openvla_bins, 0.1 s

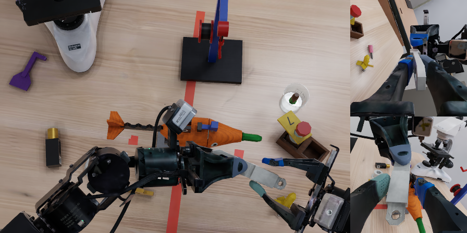R 131 88 695, -91 -40 9, 40 -92 -6, 35. L 98 73 690, 98 -2 18, 18 16 -97, 6. Camera 910, 0 -32 -95

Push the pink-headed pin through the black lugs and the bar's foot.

135 131 127 128 128 128 99 128 128 128 128 128 128 0
